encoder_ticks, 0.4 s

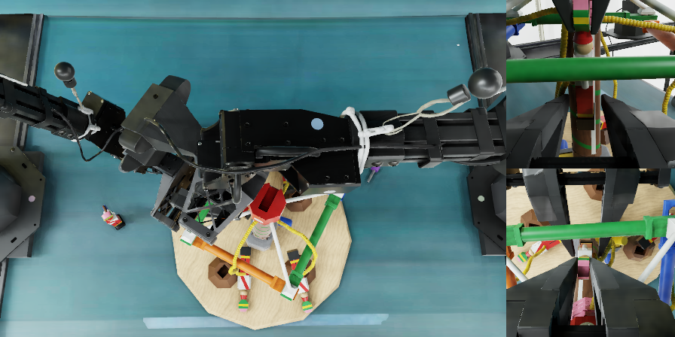R joints 4 28 -34 -2 92 36, -26 39 212, 4 8 -100, 85 -53 -1, 9. L joints 16 21 48 48 -81 -16, -32 30 145, -52 -85 10, -85 52 0, 24. Camera -160 12 775, 28 -1 -96, 0 -100 1
2094,2362,1656,2026,3092,2452,9,2230,2287,2592,2600,1123,1865,24

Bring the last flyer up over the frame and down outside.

2095,2338,1669,2021,3080,2433,3,2249,2283,2608,2618,1110,1870,25
